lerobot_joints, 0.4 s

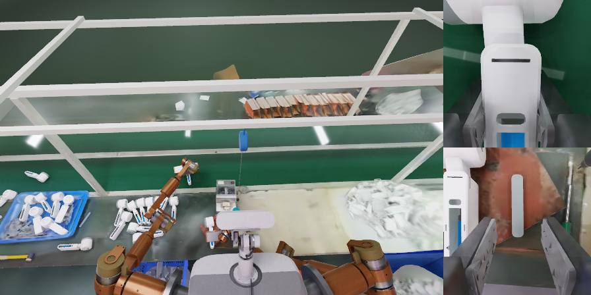R joints 163 -116 -123 -89 -16 116 45, 282 66 125, 38 3 -92, 8 -100 0, 25. L joints -2 85 -61 -42 -16 79 -45, 732 287 28, 32 7 -94, 20 -98 0, 18. Camera -113 63 1297, 65 -1 -76, -3 -100 -1
{"right_j1.pos": 162.6, "right_j2.pos": -115.7, "right_j3.pos": -122.7, "right_j4.pos": -89.0, "right_j5.pos": -16.1, "right_j6.pos": 115.9, "right_j7.pos": 45.4, "right_grip.pos": 30, "left_j1.pos": -2.3, "left_j2.pos": 84.9, "left_j3.pos": -61.3, "left_j4.pos": -42.1, "left_j5.pos": -15.8, "left_j6.pos": 78.7, "left_j7.pos": -44.9, "left_grip.pos": 22}

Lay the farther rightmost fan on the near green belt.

{"right_j1.pos": 162.6, "right_j2.pos": -115.7, "right_j3.pos": -122.7, "right_j4.pos": -89.0, "right_j5.pos": -16.1, "right_j6.pos": 115.9, "right_j7.pos": 45.4, "right_grip.pos": 30, "left_j1.pos": -2.3, "left_j2.pos": 84.9, "left_j3.pos": -61.2, "left_j4.pos": -42.1, "left_j5.pos": -15.7, "left_j6.pos": 78.7, "left_j7.pos": -44.9, "left_grip.pos": 45}
